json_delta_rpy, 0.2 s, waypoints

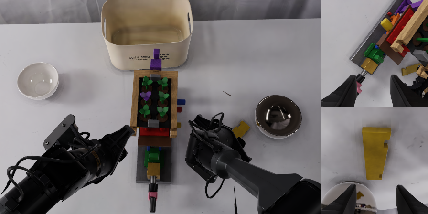R 365 -192 64, 43 -44 -79, 72 69 1, 45. L 261 85 238, 42 -23 -88, 54 -72 44, 37. Camera -3 -4 968, 45 -1 -89, -3 -100 0

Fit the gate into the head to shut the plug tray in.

{"right": {"position": {"x": 8.8, "y": -8.3, "z": -23.6}, "rotation": {"roll": 0.4, "pitch": 0.1, "yaw": 0.0}, "grip": 0.46}}
